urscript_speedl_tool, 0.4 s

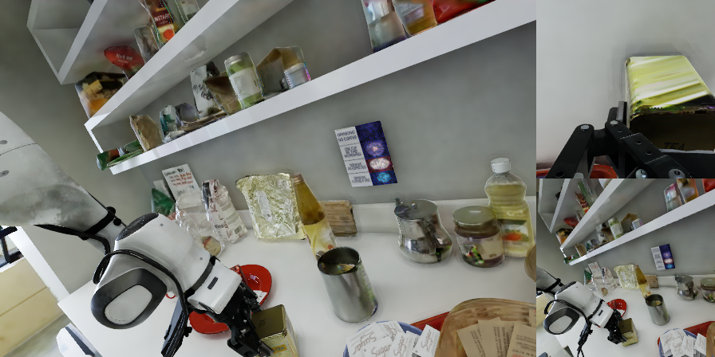R -173 419 432, 28 95 13, -2 -13 99, 69. Camera 477, -10 25 96, 93 37 0

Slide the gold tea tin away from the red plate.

speedl(in_tool([0.001, 0.000, 0.001, 0.02, 0.01, 0.01]), a=5)
rq_move(1)
